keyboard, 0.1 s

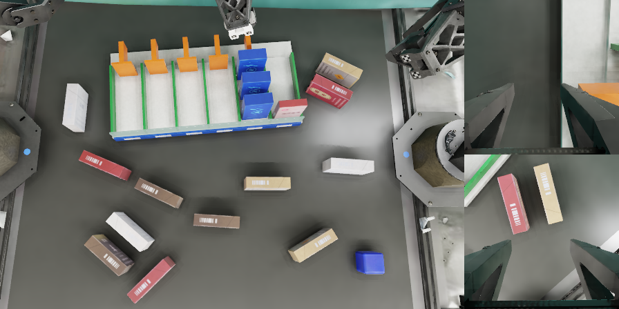R 295 461 288, -33 90 30, 67 0 74, 44. L 52 609 427, 32 95 3, 9 0 -100, 32. Camera 677, 4 98 21, 100 -4 0

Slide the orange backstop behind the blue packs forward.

R> x1 L> f1 s7
